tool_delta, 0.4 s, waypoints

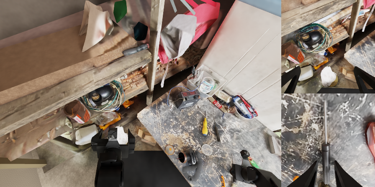R 489 777 -39, 1 100 4, 97 0 -25, 31. L -102 500 111, -9 50 86, 99 14 2, 99. Base. Camera 790, 0 87 49, 100 1 0

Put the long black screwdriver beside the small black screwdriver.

R500500500500500500469 L500500500500500500499 B500500500
